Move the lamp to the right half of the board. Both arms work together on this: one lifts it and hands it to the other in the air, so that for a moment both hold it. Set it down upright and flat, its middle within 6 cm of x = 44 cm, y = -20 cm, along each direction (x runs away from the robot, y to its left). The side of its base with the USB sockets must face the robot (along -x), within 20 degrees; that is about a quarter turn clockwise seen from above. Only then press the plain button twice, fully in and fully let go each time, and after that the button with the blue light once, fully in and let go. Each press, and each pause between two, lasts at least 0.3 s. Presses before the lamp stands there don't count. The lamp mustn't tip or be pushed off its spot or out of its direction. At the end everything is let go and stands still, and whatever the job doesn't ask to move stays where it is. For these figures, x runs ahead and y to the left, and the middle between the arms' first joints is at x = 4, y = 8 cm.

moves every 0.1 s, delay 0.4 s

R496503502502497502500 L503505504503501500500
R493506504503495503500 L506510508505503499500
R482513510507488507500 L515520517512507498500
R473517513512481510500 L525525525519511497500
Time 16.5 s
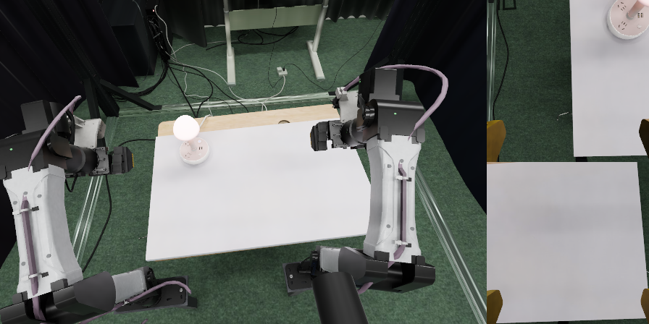C558 R553635349495587548600501508094 L407638334495589545599499511094

R462524515515473515500 L536536530524515494500
R455528516517468518500 L541543534525517493500
R450530516518465520500 L544550534525519492500
R446530515518463521500 L545552534524520491500
R445528513519462521500 L545553533523520491500
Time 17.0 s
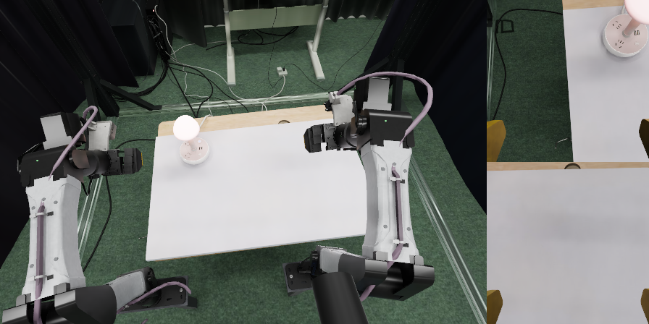C558 R549641354484583554598506520094 L409648343498580559600500505094

R445527513519461522500 L546555534522521491500
R445532512517460522500 L543557528517519492500
R444532509517460522500 L539556523514518493500
R444531507517460522500 L530541515509514494500
R446529505517460522500 L522530509504511495500
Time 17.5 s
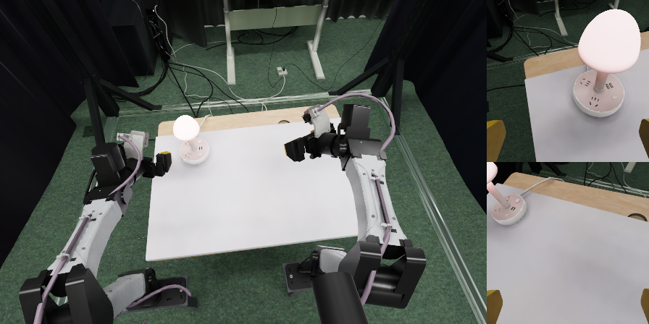C558 R533656365444559559579516559094 L423667363518544588598500480094

R452527502514463520500 L515513503502507497500
R458524499512467518500 L511503501501505498500
R470510498510474515500 L508498500501504498500
R478499499509480511500 L506497500501503499500
R488492498506487508500 L506498500501503499500
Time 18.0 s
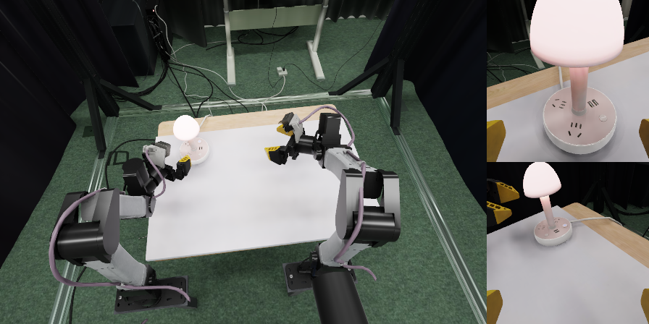C558 R513672376411527536540510591094 L433685373535525590593501464094

R492491498505492505500 L505498500501503499500
R495492498502495503500 L505498501
R496494499500496502500 L504498501
R496495500500497502500 L502498501
R496495500501497502500 L500497502
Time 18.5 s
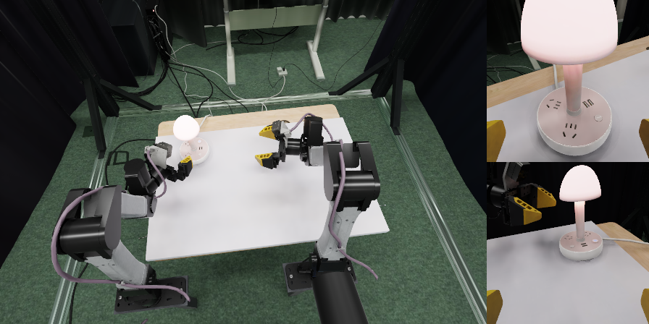C558 R504679377402511514515504599094 L434686373537524590592500462094

R497496500 L500498502
L499498502
L499498502
L499498502
L499498502
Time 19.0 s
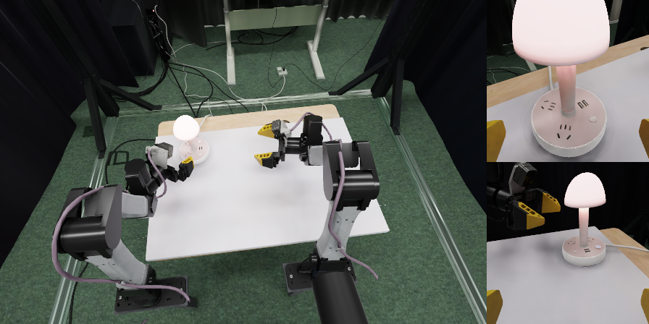C558 R503678377401509511512503599094 L435686373539524589592499460094

L499498502
L499497502
L499498501
hold
hold
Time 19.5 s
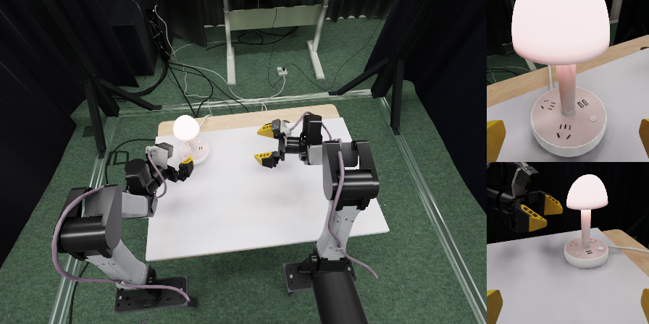C558 R503678377401508510511504599094 L435686373539524589592499460094

hold
L502500506501499500500
L504502511502499499500
L509505524504499498492
L512510533505499498492
L512511537505498497483
L511509535505497497487
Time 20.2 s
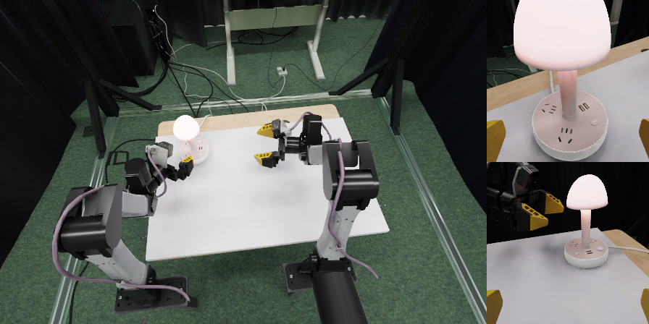C558 R503678377401508510511504599094 L436685374540522589591500460094

L508506527504497497479
L506504521502497497484
L503503513500497498487
L501502509500497499494
L499503505499497499500
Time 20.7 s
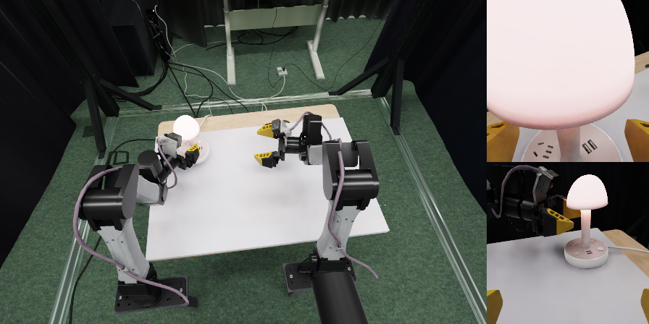C558 R503678377401508510511504599094 L441687388542512590590501457070

L499504503499497500500
L499505501499497500500
L499505501
L498505501
L498505501
